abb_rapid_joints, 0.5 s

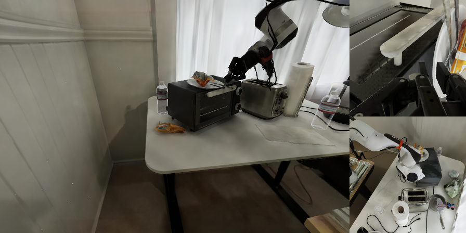R joints 22 29 -16 -101 66 109 -37, 609 284 237, -12 79 -60, -12 59 80, 19. Camera -81 684 413, 87 -17 -46, -19 -98 0
MoveAbsJ [22.0,28.7,-15.6,-100.5,65.7,108.7,-36.5], vmax, fine, tool0;
g_MoveTo 18.6;

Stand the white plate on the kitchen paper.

MoveAbsJ [22.2,30.0,-14.2,-100.0,67.9,110.4,-37.6], vmax, fine, tool0;
g_MoveTo 18.1;
